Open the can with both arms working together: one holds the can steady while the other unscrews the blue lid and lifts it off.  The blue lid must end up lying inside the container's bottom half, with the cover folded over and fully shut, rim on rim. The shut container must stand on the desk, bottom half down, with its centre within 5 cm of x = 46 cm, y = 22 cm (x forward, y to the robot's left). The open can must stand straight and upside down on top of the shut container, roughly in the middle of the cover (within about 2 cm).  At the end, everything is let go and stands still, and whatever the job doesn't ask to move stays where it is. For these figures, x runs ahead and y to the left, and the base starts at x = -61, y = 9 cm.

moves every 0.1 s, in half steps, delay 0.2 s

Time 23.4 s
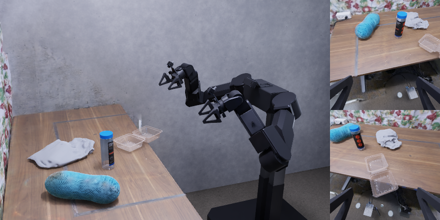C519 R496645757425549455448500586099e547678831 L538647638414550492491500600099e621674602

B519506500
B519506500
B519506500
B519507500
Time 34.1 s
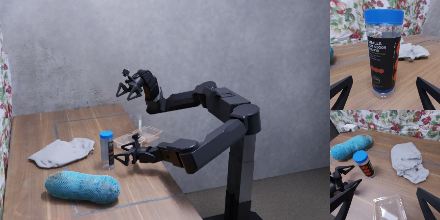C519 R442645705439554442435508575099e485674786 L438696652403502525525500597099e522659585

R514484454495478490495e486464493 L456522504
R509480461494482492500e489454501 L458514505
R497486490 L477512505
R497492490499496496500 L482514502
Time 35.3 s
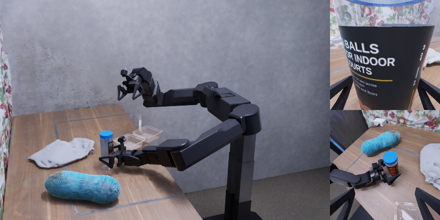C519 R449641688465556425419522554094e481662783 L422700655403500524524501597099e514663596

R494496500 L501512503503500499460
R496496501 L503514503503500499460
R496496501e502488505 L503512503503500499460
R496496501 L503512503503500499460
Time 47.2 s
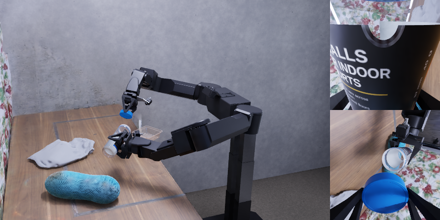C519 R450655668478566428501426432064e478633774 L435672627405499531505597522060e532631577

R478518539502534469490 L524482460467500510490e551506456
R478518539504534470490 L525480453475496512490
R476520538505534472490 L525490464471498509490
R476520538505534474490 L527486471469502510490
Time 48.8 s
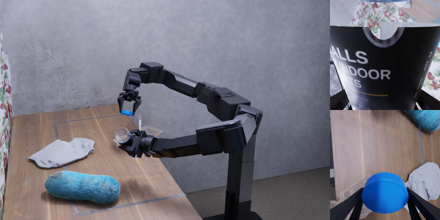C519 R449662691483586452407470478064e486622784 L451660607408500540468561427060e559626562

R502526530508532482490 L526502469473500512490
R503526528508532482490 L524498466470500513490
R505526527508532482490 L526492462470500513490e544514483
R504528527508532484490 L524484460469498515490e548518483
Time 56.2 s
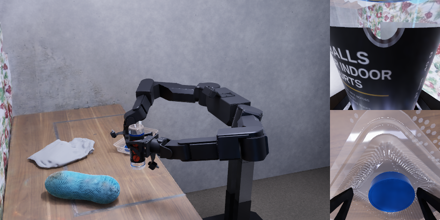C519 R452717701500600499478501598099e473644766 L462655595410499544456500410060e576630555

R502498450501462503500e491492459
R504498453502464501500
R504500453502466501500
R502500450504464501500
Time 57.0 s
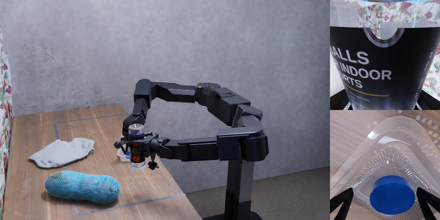C519 R455717679500600499429501570099e469640750 L462655594410499544456500410060e576630555

R497496453501464503500
R498496451503466503500
R496498450503466503500e504480440
R499498449501464503500e504478438
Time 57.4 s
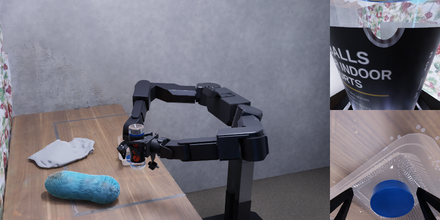C519 R457717669501600498412501547099e469640741 L462655594410499544456500410060e576630555

R496496450503466503500
R496498450501466503500
R495498447501466503500
R496500450501480503500
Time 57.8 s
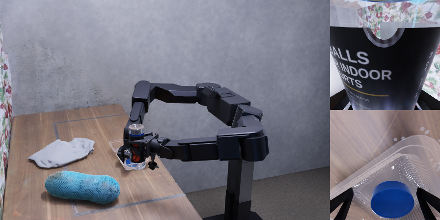C519 R458717658501600499402501520099e469637730 L462655594410499544456500410060e576630555

R497502448
R500454470e513464469
R501410490e515436494
R482384515496508507500
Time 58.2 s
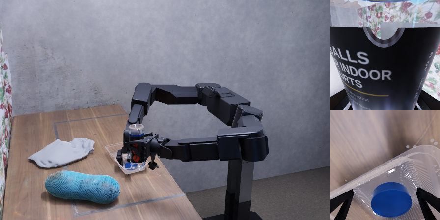C519 R458716648499600499400499504099e471637720 L462655594410499544456500410060e576630555

R482390528487516508500
R486438552484522505500
R490468560482524504500
R495482564480526504500
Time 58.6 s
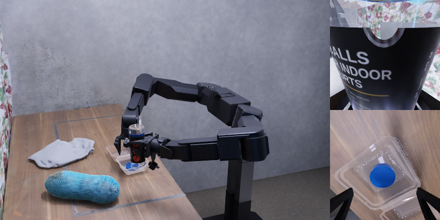C519 R456699648497600496401498511099e473626723 L462655594410499543457500410060e577630555

R494480561479526505500e506486591
R495476557479524505500e510490588
R495480557479524505500
R495488557478526503495
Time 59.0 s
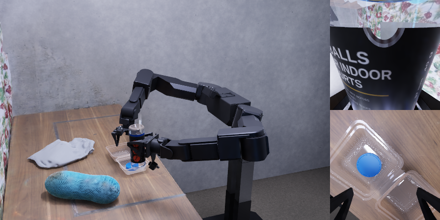C519 R450694661489597480407497536099e473624744 L462655594410499543457500410060e577630555

R496492556478526501495
R497496552478524501490
R499500551477524500493
R501510551477526500488
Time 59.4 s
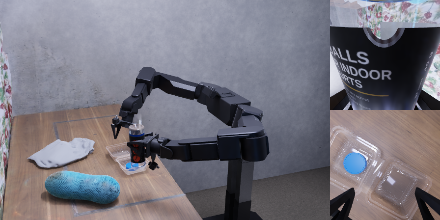C519 R445691671479593469416499554094e474625758 L462655594410499543457500410060e577630555

R501512551477526500491e517548574
R503514547477522498486e518552570
R499514546475524500491
R505508527485514499500
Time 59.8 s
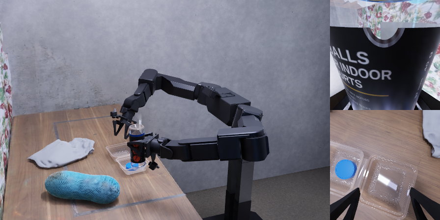C519 R440690682469586459429508570078e478631772 L462655594410499543457500410060e577630555

R509506522488510498491
R503504522485514501491
R505510529485514499500
R507510522492508497500
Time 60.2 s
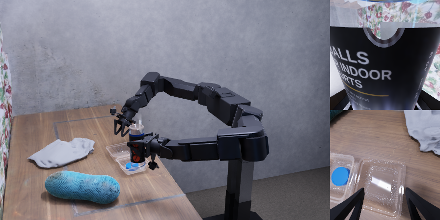C519 R437691689460578452441518579061e481637782 L462655594410499543457500410060e577630555

R509504511492504497491
R507502509490506499491
R507508517492508499500
R507508515494506498500
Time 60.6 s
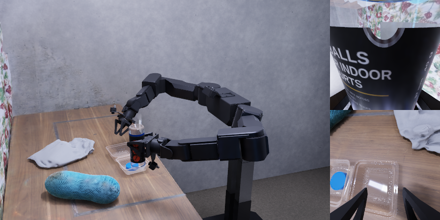C519 R436692694455574450447523581052e483640787 L462655594410499543457500410060e577630555

R509506510492504497500
R507504511492506499500
R509506511494506498500
R511506506
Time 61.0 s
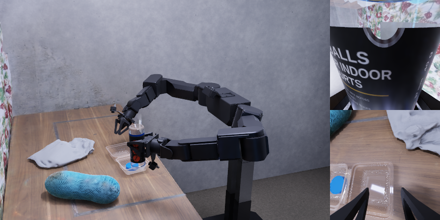C519 R435692696452571449451527583050e485642789 L462655594410499543457500410060e577630555

R513502498
R513504498
R513504498
R511504499
R511504499
R509502499
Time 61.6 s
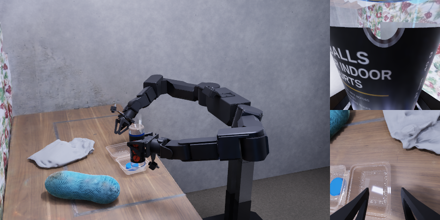C519 R434692698451570449453528584050e486643791 L462655594410499543457500410060e577630555

R507500498
hold
hold
hold
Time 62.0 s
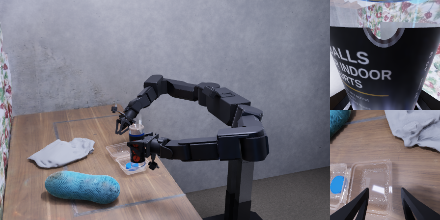C519 R436693698452571448453529583050e486644791 L462655594410499543457500410060e577630555

R498530499500502500492
R495560496500506500492
R499562496
R495552490
R484550486502502501500
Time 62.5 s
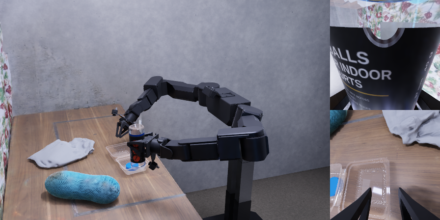C519 R436699698450570449455530584041e485646791 L462655594410499543457500410060e577630555

R480558491504504499494
R482554492504502499494e486534478
R485530495502502501461e492522487
R491514497501502498465
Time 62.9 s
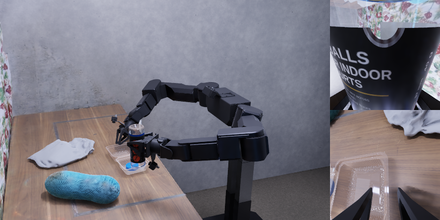C519 R435706696450570449456530585039e483650788 L462655594410499543457500410060e577630555

R488496498500500500480
R488496498
R487500500
R487498500
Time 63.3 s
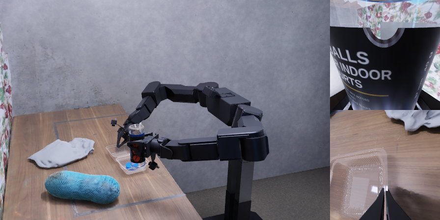C519 R434711695450570449456530585002e483653787 L462655594410499543457500410060e577630555

R486478497516500510499
R484456497528496516499
R490450480530486517499
R493454472530482519499
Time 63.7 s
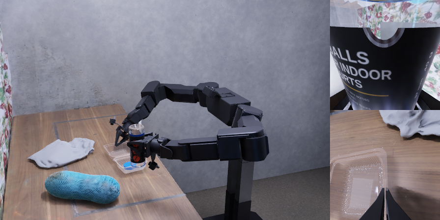C519 R431708696447572455456522587001e481651785 L462655594410499543457500410060e577630555

R490456467530480519499
R486460468530478519499
R481462468527480520499e487458457
R478462473527482520499e489462458
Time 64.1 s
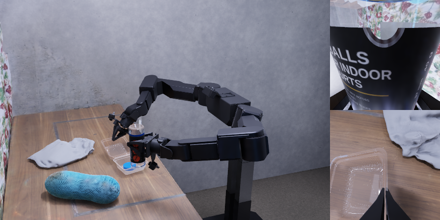C519 R429698691442573465445497583001e478640776 L462655594410499543457500410060e577630555

R485464469527482520499
R486460468526482524499
R492464461526480524499
R493468464526482524499
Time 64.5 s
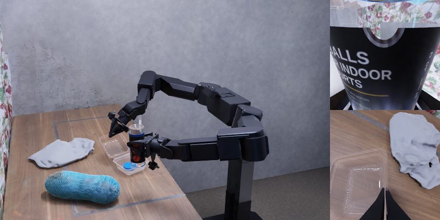C519 R425691685436571470437473572001e475632767 L462655594410499543457500410060e577630555

R497468461525482526499
R500466462523482525499
R507470462523482525499e497484465
R507470462522482527499e496492469
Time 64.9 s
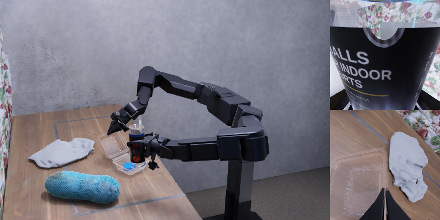C519 R425684677428563473435450557001e475624758 L462655594410499543457500410060e577630555

R516482461517482523499
R519480456518480527499
R526484460520480528499
R531482460520478528499e497502478
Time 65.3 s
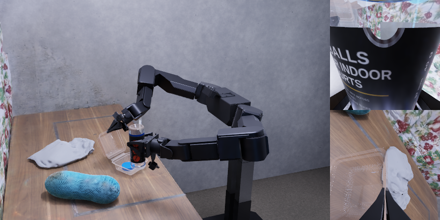C519 R425679670420553472440433543001e474621751 L462655594410499543457500410060e577630555

R539490461521478526499e492516487
R540502463514480522499
R547510463515476524499
R550510465516476527499e492518480
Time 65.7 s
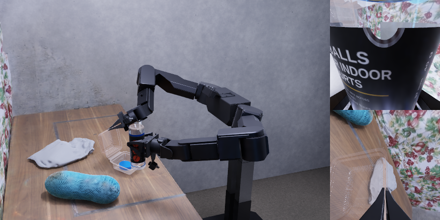C519 R428672663412536468456414525001e474620745 L462655594410499543457500410060e577630555

R550510473516480527499e490530492
R547516474511480523499
R551520475513478524499
R553520476514480528499e490534492
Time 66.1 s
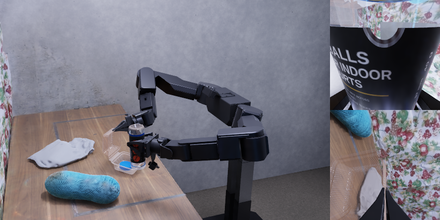C519 R436670656411518459475404512001e473623741 L462655594410500543457500410060e577630555

R553522480512478527499e486550504
R551532488505480521499
R530518500504490512499
R525522500507492511499e492540518
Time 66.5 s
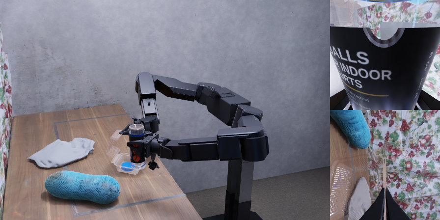C519 R445672650416501446497400503001e471629738 L462655594410500543457500410060e577630555

R533516497504488518499e489554526
R528528505501490509499
R520514505502494505499
R518508502502494507499e496538524
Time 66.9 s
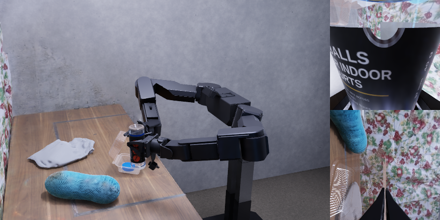C519 R450674649420491440511401500001e469636740 L462655594410500543457500410060e577630555

R521510501503492510499e496550530
R519518507499494504499
R523512502499492508499
R523506500501492509499
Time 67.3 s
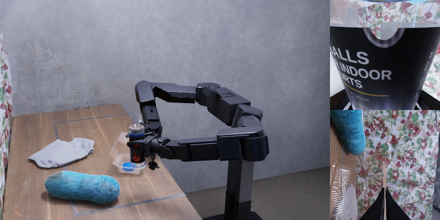C519 R452675650423486438518402499001e469642743 L462655594410500543457500410060e577630555

R519514500502492507499e499538521
R514516503e499536521
R505514510498502493499
R505500504
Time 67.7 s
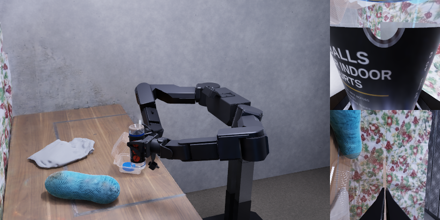C519 R455676649428481433526403500001e468646745 L462655594410500543457500410060e577630555

R508496501
R508496501
R508496501
R506496500
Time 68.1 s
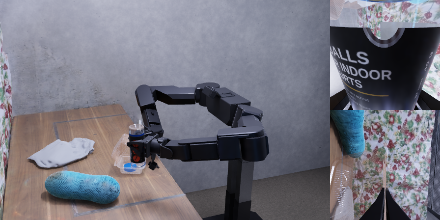C519 R455678649427482434524403500001e468649746 L462655594410500543457500410060e577630555

hold
hold
hold
hold
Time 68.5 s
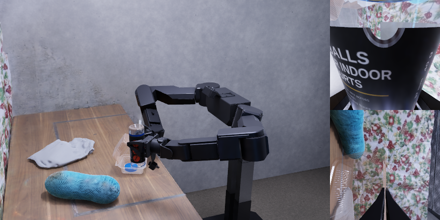C519 R456677649427482434524403500001e468648746 L462655594410500543457500410060e577630555

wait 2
R500500500499500502534
R500500500499500502534
R500500500500500500525
R500500500502500501506
hold
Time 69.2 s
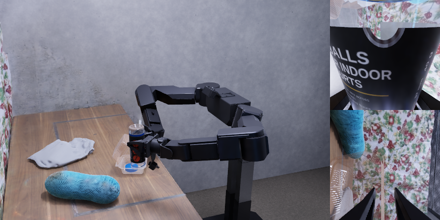C519 R456677649427482434524403500032e468648746 L462655594410500543457500410060e577630555

hold
hold
R521504520
R543510540
R543516536e505532540
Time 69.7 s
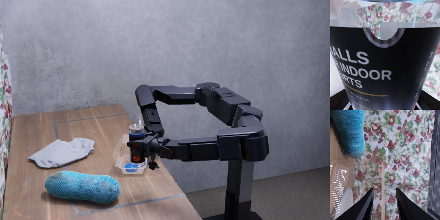C519 R456677650427482434524403500034e468649747 L462655594410500543457500410060e577630555

R551514530505494491500e506530544
R560504535503494484500
R547496523502494488500
R537472504507488481492
